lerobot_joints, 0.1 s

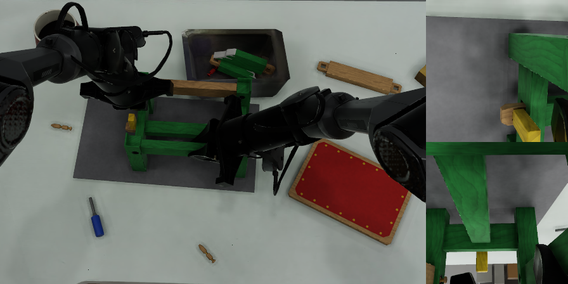R joints 30 143 -77 88 33 46, 343 54 88, 6 69 -72, -100 8 -1, 14. L joints -16 134 -81 -11 31 -6, 424 152 94, 18 -19 -97, -5 -98 19, 3. Camera -23 23 955, 40 1 -92, 2 -100 0
{"right_j1.pos": 29.8, "right_j2.pos": 142.8, "right_j3.pos": -77.3, "right_j4.pos": 88.5, "right_j5.pos": 32.9, "right_j6.pos": 45.9, "right_grip.pos": 14, "left_j1.pos": -15.7, "left_j2.pos": 134.0, "left_j3.pos": -81.0, "left_j4.pos": -10.9, "left_j5.pos": 30.7, "left_j6.pos": -6.1, "left_grip.pos": 3}

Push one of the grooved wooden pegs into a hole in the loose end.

{"right_j1.pos": 30.1, "right_j2.pos": 142.9, "right_j3.pos": -76.8, "right_j4.pos": 88.3, "right_j5.pos": 32.8, "right_j6.pos": 46.2, "right_grip.pos": 0, "left_j1.pos": -15.1, "left_j2.pos": 135.6, "left_j3.pos": -84.2, "left_j4.pos": -10.4, "left_j5.pos": 32.9, "left_j6.pos": -6.3, "left_grip.pos": 2}
